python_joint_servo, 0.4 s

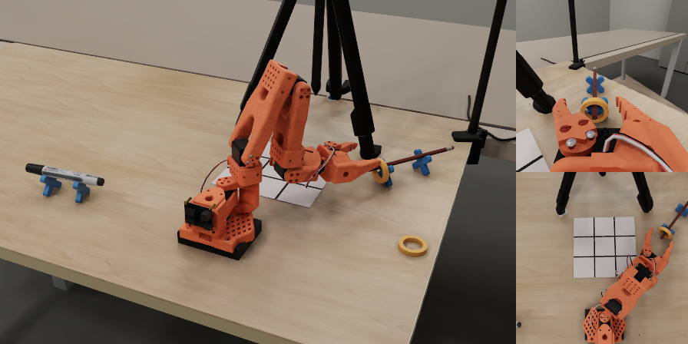R joints 41 27 68 -88 93, 195 -159 66, 75 -65 -13, -66 -75 -1, 53. Camera -677 -368 565, 78 36 -51, 42 -91 0
arm.servo_j([0.716, 0.476, 1.191, -1.545, 1.618])
arm.gripper.move(0.053)

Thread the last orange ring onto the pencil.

arm.servo_j([0.816, 0.088, 1.200, -0.967, 1.617])
arm.gripper.move(0.054)
